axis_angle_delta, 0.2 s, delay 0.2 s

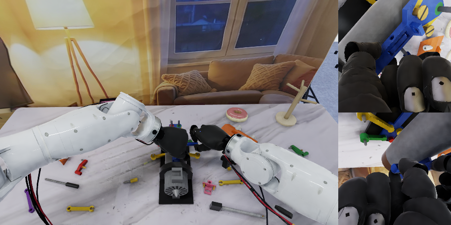R 509 -91 141, 7 61 -79, -99 -2 -10, 9, tips -49 -119 188, -38 -135 193, -50 -116 104, -25 -109 113, -14 -106 108. L 478 -28 141, 21 -3 -98, 1 -100 3, 19, tips -17 122 206, -6 138 204, -23 116 122, -2 109 119, 11 106 111. Camera 88 -19 703, 71 2 -70, 1 -100 -2

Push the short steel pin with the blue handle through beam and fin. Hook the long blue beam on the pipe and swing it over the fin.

right position: -0.1 -0.3 0.5; rotation: 0.22 -0.88 0.43 2.2; gripper: 0.0; thumb: 0.0 0.0 0.0; index: 0.0 0.0 0.0; ring: 0.0 0.0 0.0
left position: 0.0 0.0 0.1; rotation: 0.02 -1.00 0.00 1.4; gripper: 0.0; thumb: -0.1 0.0 0.0; index: 0.0 0.0 0.0
